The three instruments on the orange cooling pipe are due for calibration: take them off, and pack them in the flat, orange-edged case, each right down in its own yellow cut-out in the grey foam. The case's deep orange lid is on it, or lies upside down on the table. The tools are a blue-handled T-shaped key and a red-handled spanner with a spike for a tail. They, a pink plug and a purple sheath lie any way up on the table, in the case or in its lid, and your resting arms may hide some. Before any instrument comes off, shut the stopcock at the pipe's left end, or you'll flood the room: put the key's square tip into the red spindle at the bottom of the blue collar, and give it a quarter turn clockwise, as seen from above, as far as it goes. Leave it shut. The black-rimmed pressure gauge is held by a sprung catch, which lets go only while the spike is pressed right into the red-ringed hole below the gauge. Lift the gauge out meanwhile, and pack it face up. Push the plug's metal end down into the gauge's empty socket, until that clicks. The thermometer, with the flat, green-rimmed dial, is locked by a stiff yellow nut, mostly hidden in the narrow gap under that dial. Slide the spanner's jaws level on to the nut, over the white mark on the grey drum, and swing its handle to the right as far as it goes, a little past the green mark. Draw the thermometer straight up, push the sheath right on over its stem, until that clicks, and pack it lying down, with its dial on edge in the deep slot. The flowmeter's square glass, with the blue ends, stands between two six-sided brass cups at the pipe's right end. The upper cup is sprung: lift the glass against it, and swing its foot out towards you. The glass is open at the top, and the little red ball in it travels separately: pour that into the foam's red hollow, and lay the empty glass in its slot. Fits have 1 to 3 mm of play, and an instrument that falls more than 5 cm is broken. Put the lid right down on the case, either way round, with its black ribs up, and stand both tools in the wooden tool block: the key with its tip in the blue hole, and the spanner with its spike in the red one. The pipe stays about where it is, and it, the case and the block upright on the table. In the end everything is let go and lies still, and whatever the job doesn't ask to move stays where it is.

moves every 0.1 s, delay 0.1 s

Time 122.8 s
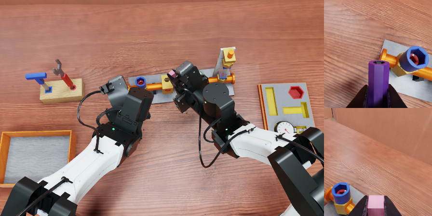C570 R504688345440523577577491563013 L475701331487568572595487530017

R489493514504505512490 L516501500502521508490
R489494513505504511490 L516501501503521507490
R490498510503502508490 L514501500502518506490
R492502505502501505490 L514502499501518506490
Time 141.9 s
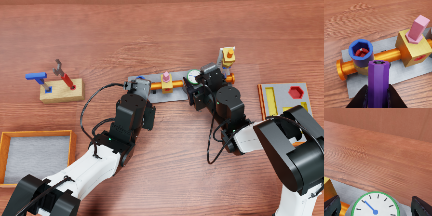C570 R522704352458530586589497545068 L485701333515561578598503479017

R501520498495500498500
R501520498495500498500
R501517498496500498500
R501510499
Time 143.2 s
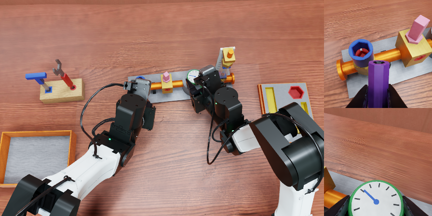C570 R522708351458534584589498545047 L485701333515561578598503479017

R501501500500501499460
R502501500500501499460
R502501500
R502501500
R502501500
R502501500
R502501500
R502501500
R503501500
R502501500
R502501500
R502501500
R502501500
R502501500
R502501500
R501500500500497500490
R500500500499494500490
R499497500500494500490
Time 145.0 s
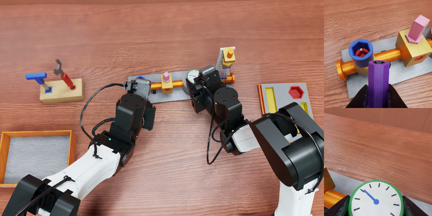C570 R522708351457534584589498546047 L485701333515561578598503479017

R499494500500495500490
R499493500500496500490
R499491500500497500490
R499489500501497501490
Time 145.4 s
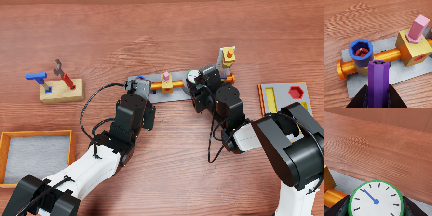C570 R522708351456535583588498548047 L485701333515561578598503479017

R499486499501497501490
R499484499501497501490
R499481499502497502490
R499479499503497502490
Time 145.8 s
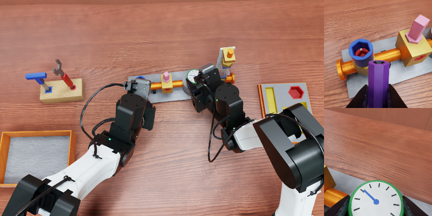C570 R522708351456537582588498548047 L485701333515561578598503479017

R499476499503497502490
R499473499503497502490
R499471499504497503490
R499470499505497503490
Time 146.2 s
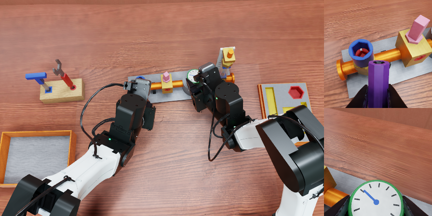C570 R522707351457538582588498548047 L485701333515561578598503479017

R499471499504497503490
R498471499504497503490
R499470499504497503490
R498471499505497503490
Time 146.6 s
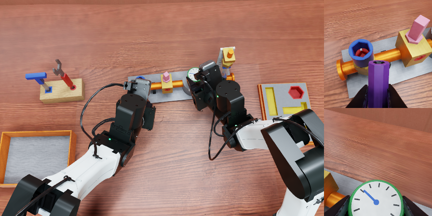C570 R522704351457538581588498548047 L485701333515561578598503479017

R498470499505497503490
R498471499505497503490
R498470500505497503490
R498468500505497503490
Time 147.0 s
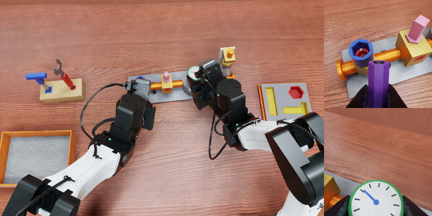C570 R522702351456538581588498548047 L485701333515561578598503479017

R498465500505497503490
R498463499505497503490
R498461499505497503490
R498465500506497504490
